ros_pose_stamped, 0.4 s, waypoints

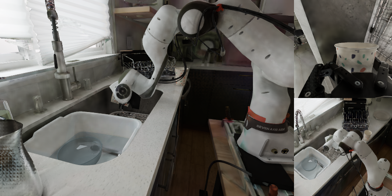R 704 -252 -82, 38 -80 -46, 3 51 -86, 79. Camera 296 625 305, 25 -90 -37, -96 -26 0
pose: {position: {x: 0.7038, y: -0.2518, z: -0.0821}, orientation: {x: -0.083, y: 0.851, z: -0.488, w: 0.176}}
gripper: {position: 0.0791}

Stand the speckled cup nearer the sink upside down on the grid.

pose: {position: {x: 0.7507, y: -0.2445, z: -0.1307}, orientation: {x: -0.076, y: 0.820, z: -0.449, w: 0.347}}
gripper: {position: 0.0787}
